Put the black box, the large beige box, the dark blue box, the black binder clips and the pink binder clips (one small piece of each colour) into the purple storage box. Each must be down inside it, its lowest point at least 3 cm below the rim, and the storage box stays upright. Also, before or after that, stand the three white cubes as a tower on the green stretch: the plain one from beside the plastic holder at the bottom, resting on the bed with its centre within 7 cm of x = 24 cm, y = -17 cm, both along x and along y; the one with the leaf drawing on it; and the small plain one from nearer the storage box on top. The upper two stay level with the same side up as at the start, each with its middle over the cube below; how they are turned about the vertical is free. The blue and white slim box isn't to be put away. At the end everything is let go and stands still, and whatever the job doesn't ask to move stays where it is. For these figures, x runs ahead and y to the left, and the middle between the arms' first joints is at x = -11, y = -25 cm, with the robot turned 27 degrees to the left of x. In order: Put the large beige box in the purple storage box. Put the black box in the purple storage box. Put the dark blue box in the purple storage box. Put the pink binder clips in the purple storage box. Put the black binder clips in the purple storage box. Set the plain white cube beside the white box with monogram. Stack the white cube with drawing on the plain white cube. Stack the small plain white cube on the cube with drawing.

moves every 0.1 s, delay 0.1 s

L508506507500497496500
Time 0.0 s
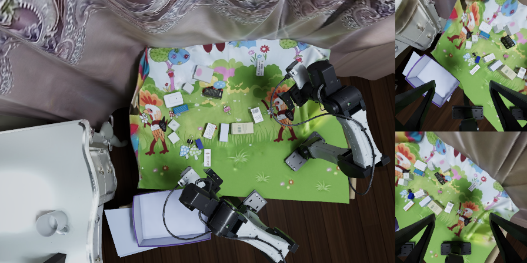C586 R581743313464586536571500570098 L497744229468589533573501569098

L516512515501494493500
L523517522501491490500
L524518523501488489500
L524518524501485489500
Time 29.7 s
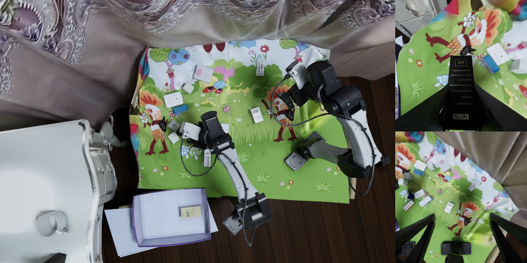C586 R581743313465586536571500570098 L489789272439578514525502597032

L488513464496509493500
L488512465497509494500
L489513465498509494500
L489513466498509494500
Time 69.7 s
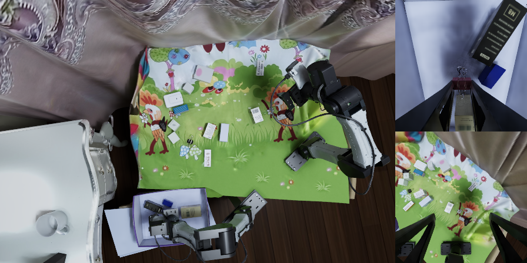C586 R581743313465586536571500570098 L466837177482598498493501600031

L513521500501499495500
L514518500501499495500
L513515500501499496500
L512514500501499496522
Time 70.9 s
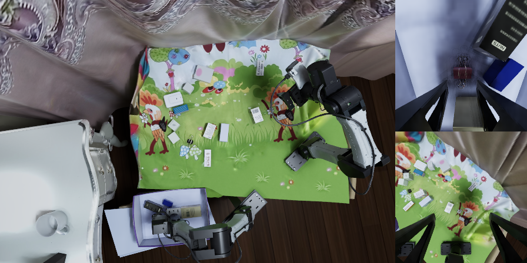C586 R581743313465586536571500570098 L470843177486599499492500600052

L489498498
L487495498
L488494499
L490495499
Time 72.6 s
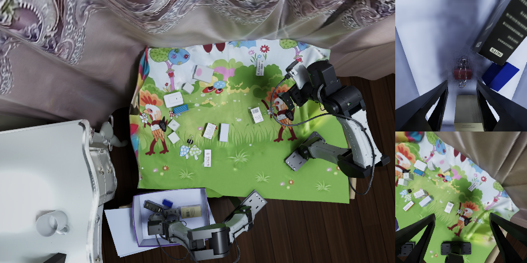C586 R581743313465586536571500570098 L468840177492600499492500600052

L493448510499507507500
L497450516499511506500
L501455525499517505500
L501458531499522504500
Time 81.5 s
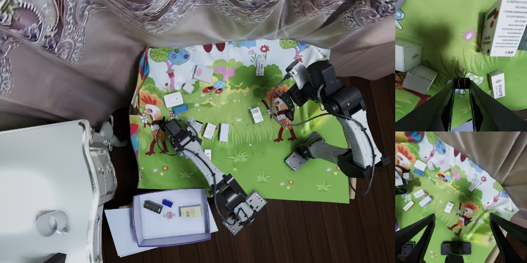C586 R581743313465586536571500570098 L492811265508600502593493464028

L493476507505500504490
L494479506505500504490
L496486504503500503490
L499495501
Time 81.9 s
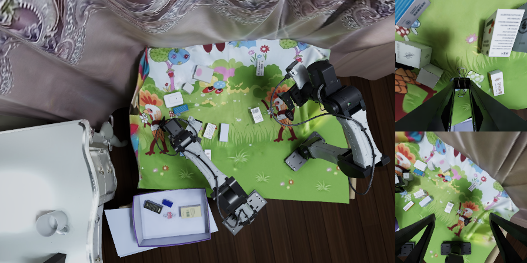C586 R581743313465586536571500570098 L491806266505600506593498464028

hold
L500502499
L500502499
L500502499
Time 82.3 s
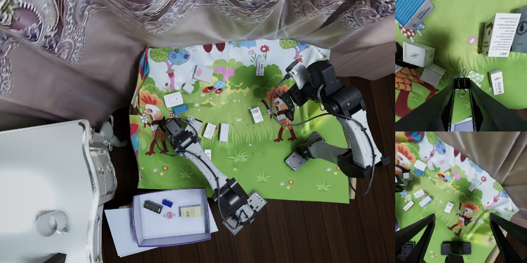C586 R581743313465586536571500570098 L491804266504600507593499464028

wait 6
L496496490500499500505
L493490480500498500500
L489489469500496500500
L485489459500495501500
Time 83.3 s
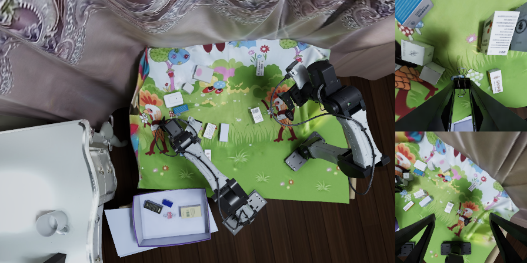C586 R581743313465586536571500570098 L490803265504600506594498465028

L485495454499495500500
L487500453499496499500
L488503453499497499500
L489503453499497499500
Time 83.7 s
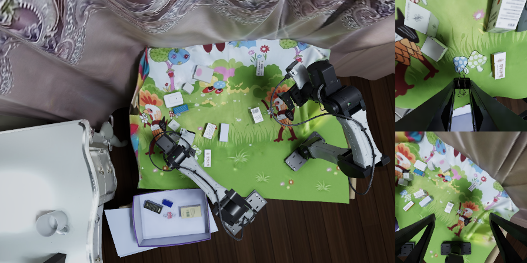C586 R581743313465586536571500570098 L484801252503600507596499473028

L488503455500497500500
L488503457500497500500
R489506502 L488504456500497500500
R478511503 L488505457500498500500
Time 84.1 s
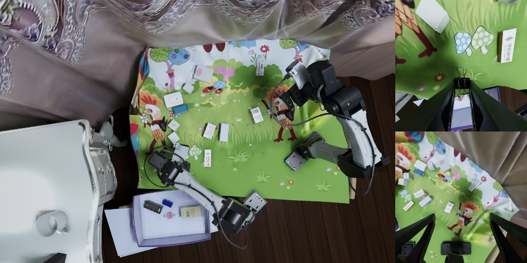C586 R580743313464586536571500570098 L479801238504600506598498479028

R469519505498499499500 L488505456500498500500
R466525506497500498500 L488505457500498500500
R465527507497501497500 L489505457500498500500
R465526506497502497500 L489506457500497500500
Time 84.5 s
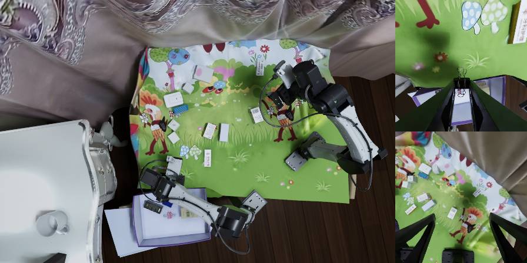C586 R569747315461585535568501573098 L474802224504600506599497485028

R466526506498502497500 L489506457501497500500
R466526507498502497500 L490507457501498500500
R466526506498502497495 L490509458500498500500
R465526507499502497495 L491511459500498499500
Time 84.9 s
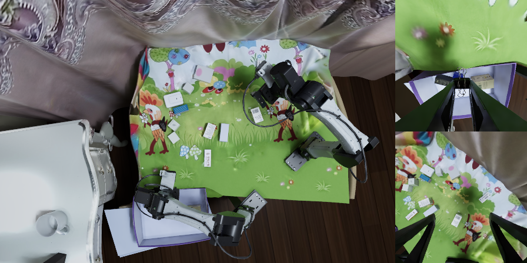C586 R557754317461586533567502574097 L469802211502600507600499491028

R465525507499502498490 L491514459500498498500
R465524507499501498491 L489516459500498498500
R465523507499501498490 L487519459501498498500
R462520507500501499493 L484518460501497499500
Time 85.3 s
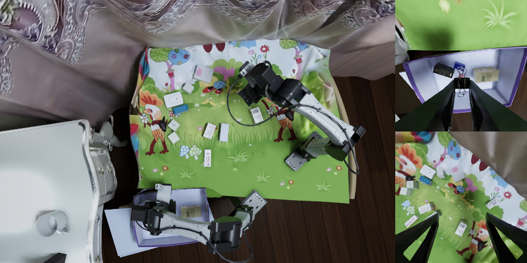C586 R545762319463588531566502575084 L465804198502600507600498497028

R460515508502501500491 L483517460501497500500
R460513508502501500493 L484518462501498500500
R461513509502501500491 L485521462501498499500
R461515509502501501494 L485524463501498499500
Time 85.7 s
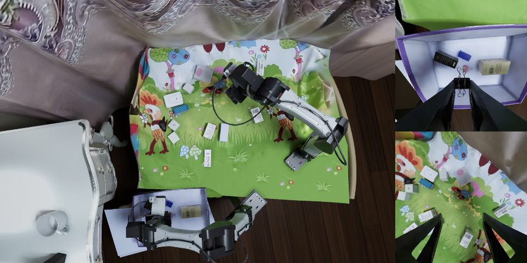C586 R532770320464588529565502576072 L460808185502600507600498503028

R460516509502500501491 L486528464501498499500
R460517508502500500494 L488531466501498499500
R460517508502500500493 L492537472501498499500
R460518508 L495541476
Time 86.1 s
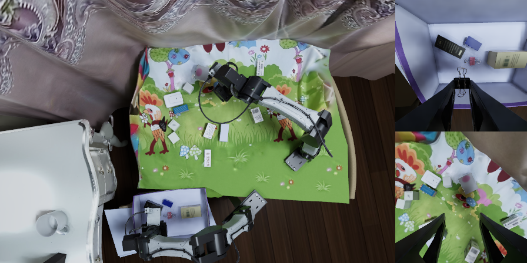C586 R520777323463588529564502577061 L455815174501600507600499507028

R460518508502500501500 L501545485
R460519508 L508550492502500497500
R461521507 L516551498502500496500
R462523507501500500500 L521551500502500494500
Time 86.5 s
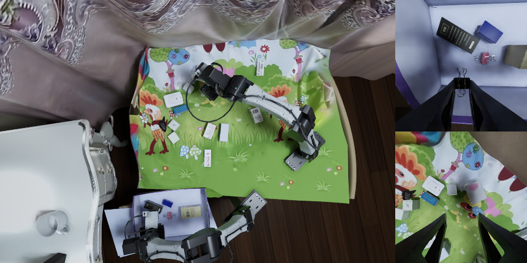C586 R508784325463588528563502578058 L451826169496600506600503508028

R463525506 L520545500502500494500
R465527505 L517539499502500494500
R472532503501500499500 L516533499502500495500
R478532502 L515528499502500495500
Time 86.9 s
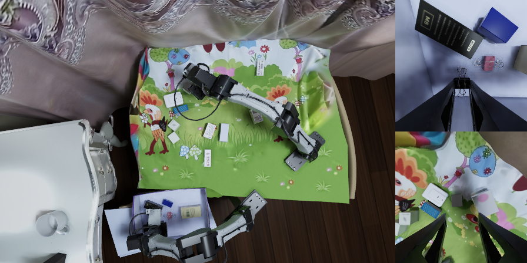C586 R496792327462588528562502578058 L453836169497600507600502508028

R484525502 L515523499502500495500
R489520502 L515519499502500495500
R492517501 L514517499502500496500
R496519500 L514516499502500496500
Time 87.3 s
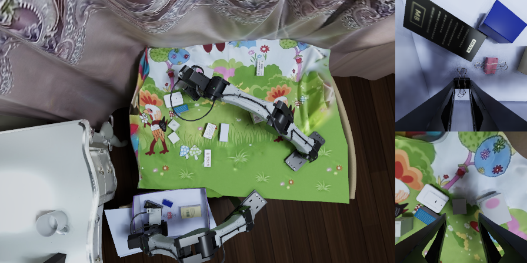C586 R492800328461588528562502579058 L453839170498600507600501508028

R502525497 L514516499502500496500
R502523496500501497500 L515516499502500495500
R501519497 L512513499502500496500
R501515496 L507507500502500498522
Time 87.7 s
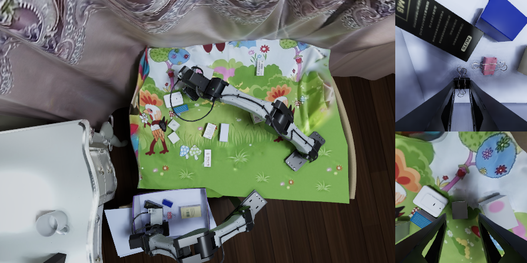C586 R491804329461587529562502578058 L455842169501600507600499508028

R501512497 L502502501501500500522
R501511497 L500500502501500500513
R501510497 L500500502
R501510497
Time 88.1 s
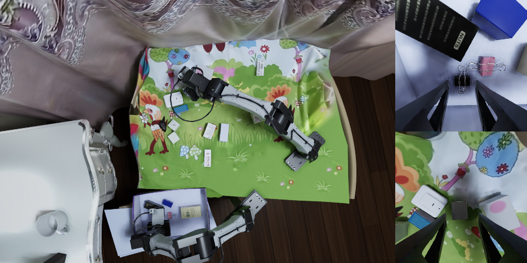C586 R491805329461587529562502578058 L456843169502600508600498508049

R501510497
R501509497 L497500500
R501508498 L494500500
R501506499 L489499498
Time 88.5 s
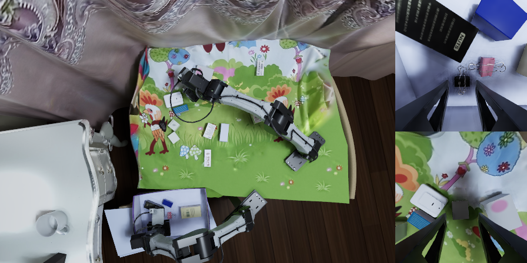C586 R491806328462588529562501578058 L457843169502600509600497508049

R501504500 L487497498
R501503500 L487495498
L490495498
L492495499
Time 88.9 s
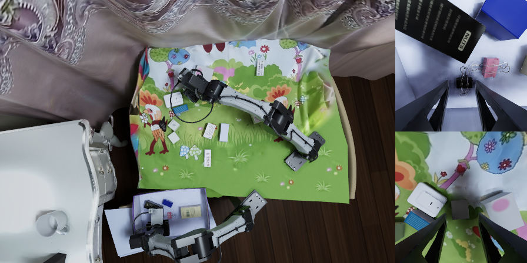C586 R492807328463588529563501578058 L455844169503600509600497508049

L492495499
L492495499
L493496499
L496498500
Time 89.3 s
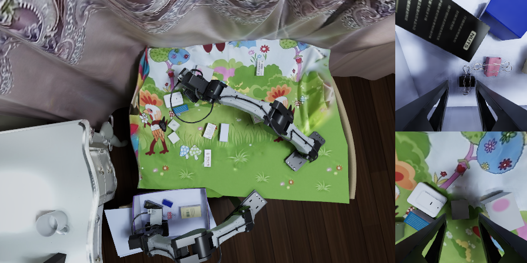C586 R492807328463588529563501578058 L454843169502600509600498508049

hold
hold
hold
R498508499500496500500
R497516498500493500500
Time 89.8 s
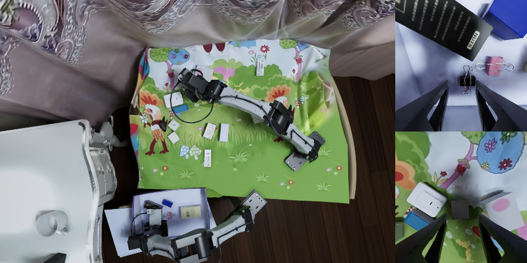C586 R491807328462588529563501578058 L454843168501600509600498508049

R498523497500493499500
R500527497499494499500
R501525497498496499500
R501521497498497499500
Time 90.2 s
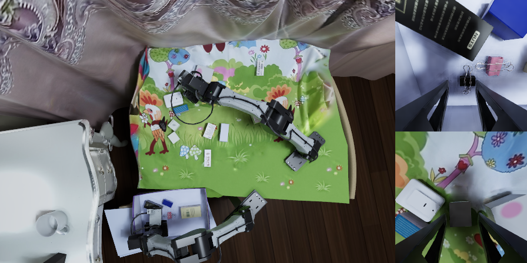C586 R491814328461587530560499580058 L453843168501600509600498508049

R500514498
R500510498
R500505499499498500495
R499503499499498500495
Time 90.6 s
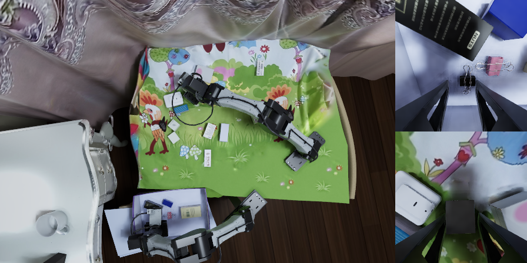C586 R491819328462588529560499580057 L453843168501600509600498508049

R499501499499498501490
R499500499499498501490
R499500499499498500490
R499498499499498500490
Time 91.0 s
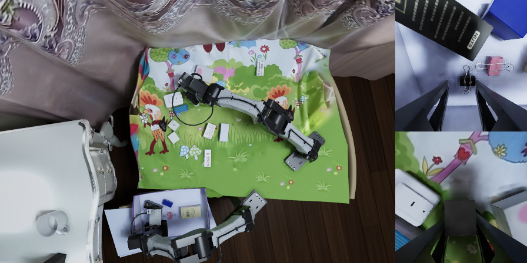C586 R491820328462588529560499580043 L453843168501600509600498508049

R499498499499498501490
R498497500499498501490
R499498500499499501490
R498498499499499501495
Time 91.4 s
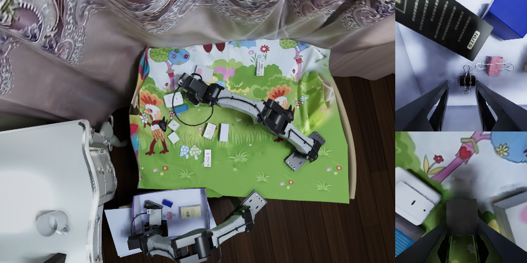C586 R491821327462588528558499581035 L453843168501600509600498508049

R498498499499499501495
R498490499499499501495
R498483499499500501505
R498471500
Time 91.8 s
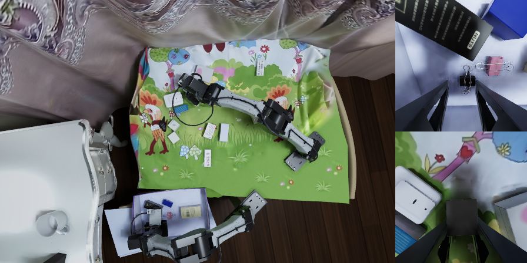C586 R492820326462589526557500582035 L453843168501600509600498508049

R496459504502501502500
R494451506503501504500
R493449507504501505500
R494459507504501505500
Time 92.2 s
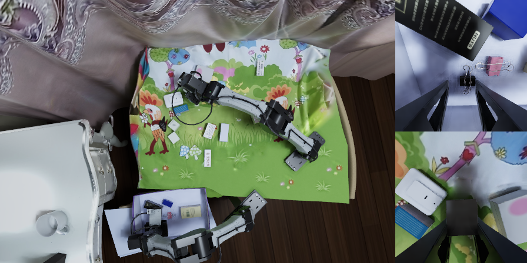C586 R492814325464591523557501582035 L453843168501600509600498509049

R495467507505502505500
R497475506504502504500
R498477505504502503500
R498476506504502503500
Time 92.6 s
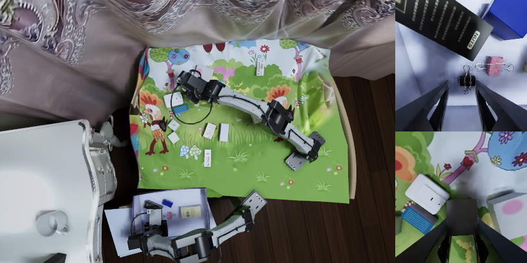C586 R491811325463590523557502582035 L453843168501600509600498509049

R497476506504502504500
R497478506504501504500
R498482504503501503500
R498484504503501503500
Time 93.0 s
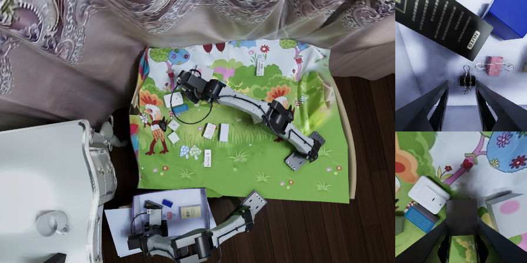C586 R491809326463590524557502582035 L453843168501600509600498509049

R499488504503501502500
R500494503
R501499502
R501502501
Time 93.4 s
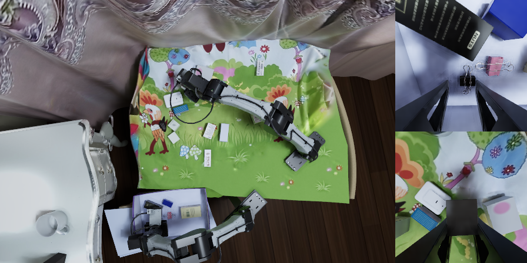C586 R490805326460588526557501582035 L453843168501600509600498509049

R501503500
R501503500
R500503500
R501503499
R500503499
R501503499
R501503500
R501503500
R512505496499495499500 L499495499
R523506493499490499500 L497491499
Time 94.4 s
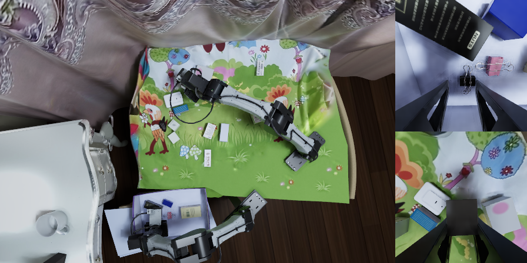C586 R490805327460588527557501582035 L454843168501600509600498509049

R535506485498488498500 L494482499
R539502484498488499500 L491475498
R540501480498489499500 L493466501
R539502477498490499500 L494458503499501504500
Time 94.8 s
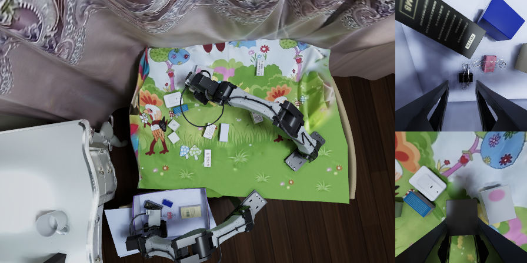C586 R501806324459588525551499586035 L454839169505599509599494509049

R539506476498491499500 L497451511499502506500
R540507477497491499500 L496446518499502508500
R541508477497492499500 L498449528500503508500
R540508477497493500500 L504457534501504505500
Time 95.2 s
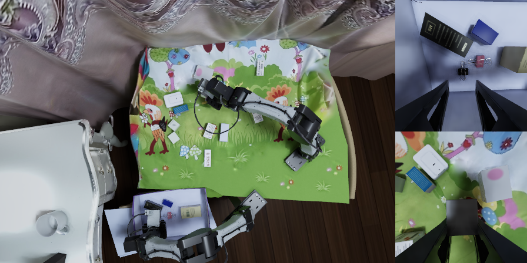C586 R513805317457588523545499589035 L454828171503600509600496507049

R539509476497493500500 L509466537502504503500
R540510476497493499500 L511471539503504502500
R540512476497493499500 L511472541504503503500
R539513476497493499500 L510472543504503503500
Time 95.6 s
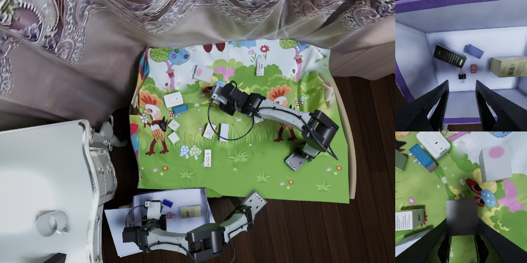C586 R526806311456587521541499591035 L455819182501600509600498502049

R538517476497494499500 L511473543505503503500
R537521477497494499500 L511475544505503503500
R526533482496495499500 L512477544505503502500
R515543488496496499500 L513478544505503502500
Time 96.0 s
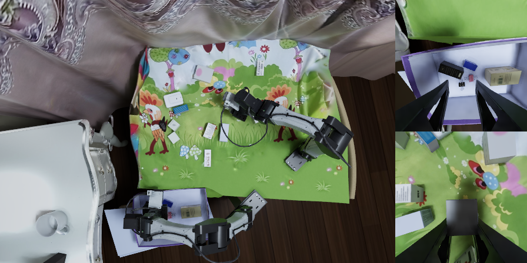C586 R538809305454586520538498593035 L456812195500599511600500497049

R509539490495496498500 L513478544505504502508
R510536489494497495500 L512478544505504502508
R509527490494497495500 L512478544505503502508
R507521491495497496500 L510477545505503502505
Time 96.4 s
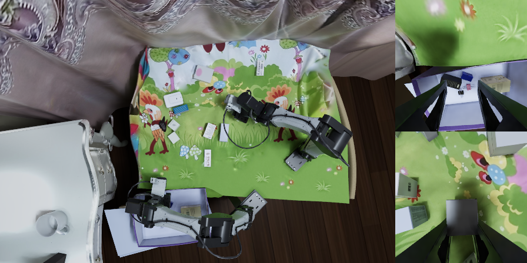C586 R539815305452585520536498593035 L460809208501599514600500492057

R507519491495497496500 L508475545506503503507
R507519491495498496500 L504473546506503504505
R507519491494498496500 L504473546507503504506
R507519491494498496500 L504474546507503504500
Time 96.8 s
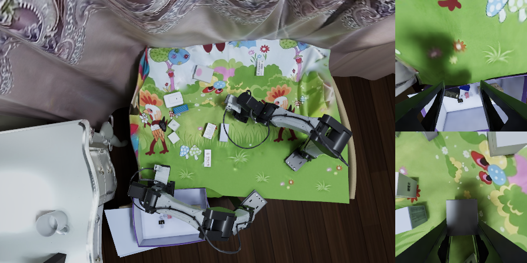C586 R539816305452585520536498593035 L463806222503599516599499487066

R506516493495498497500 L506476546507503503507
R504509495497499498500 L507478546506504502505
R502504498499499499540 L507480546506504501506
R501501499500500500540 L507484546506504500500
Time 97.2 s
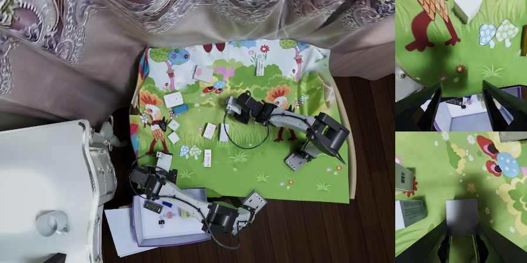C586 R540820303454588516535501594044 L464800236502598520598502482073

R501501500500500500528 L508490545505503498507
R501501500500500500508 L510492545505503498505
L510491546505504498500
L510490546505504498500
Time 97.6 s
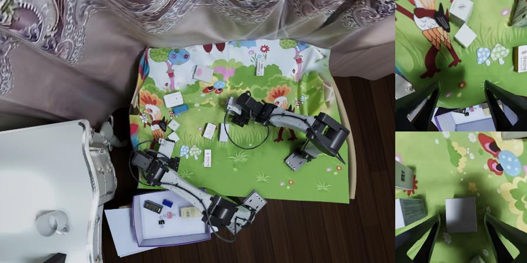C586 R541820302455588515534501594081 L466797250503597523597502477080

L509491546505504498500
L509492545505504497500
L510494545505504497500
L510494546505504497500
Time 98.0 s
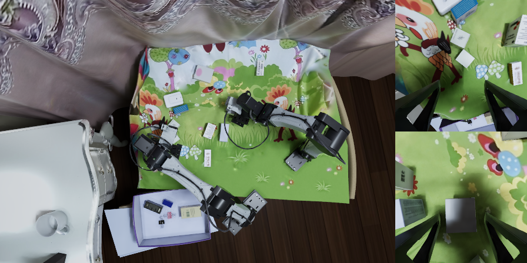C586 R541820302454588515534501594081 L468795264506597525596502472080

L511496546505505497500
L511498546505505497500
L509499532504503497500
L508506526504502497500
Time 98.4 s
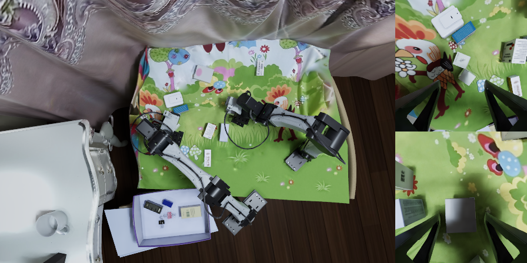C586 R541820302454588515534501594081 L471794277509596527594500467080

L506510523504502497500
L507512522503503497500
L507514518503502498500
L506512512503502499500
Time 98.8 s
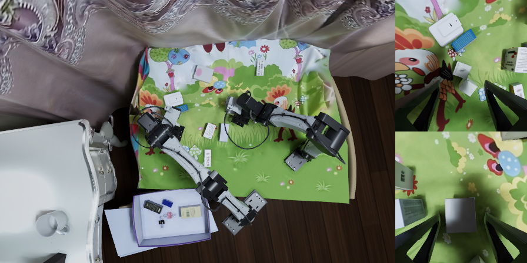C586 R541820302454588515534501594081 L472798283512595528594498466080

L505510506
L507512502
L507509502
L507508502
